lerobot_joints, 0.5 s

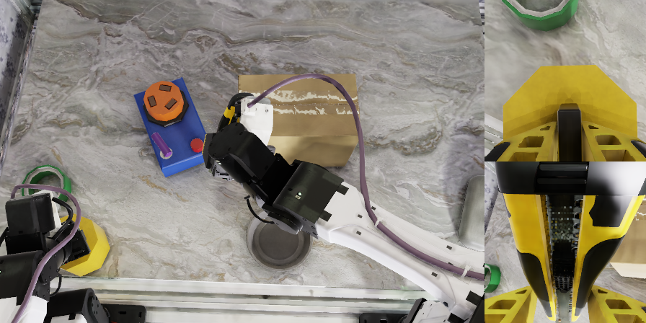R joints 57 93 79 -29 18 51, 291 51 230, 64 42 -65, 13 -89 -44, 35. L joints 9 36 31 -61 -7 -14, 145 352 96, 37 19 -91, 44 -90 -1, 14. Camera -3 -5 935, 35 3 -94, 4 -100 -2
{"right_j1.pos": 57.0, "right_j2.pos": 93.0, "right_j3.pos": 79.2, "right_j4.pos": -29.0, "right_j5.pos": 18.1, "right_j6.pos": 51.2, "right_grip.pos": 37, "left_j1.pos": 8.5, "left_j2.pos": 36.1, "left_j3.pos": 30.6, "left_j4.pos": -60.6, "left_j5.pos": -7.2, "left_j6.pos": -13.8, "left_grip.pos": 15}

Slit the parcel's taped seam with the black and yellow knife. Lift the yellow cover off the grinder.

{"right_j1.pos": 54.0, "right_j2.pos": 89.1, "right_j3.pos": 74.0, "right_j4.pos": -7.0, "right_j5.pos": 30.0, "right_j6.pos": 41.5, "right_grip.pos": 0, "left_j1.pos": 8.9, "left_j2.pos": 32.7, "left_j3.pos": 27.5, "left_j4.pos": -55.8, "left_j5.pos": -7.2, "left_j6.pos": -11.6, "left_grip.pos": 0}
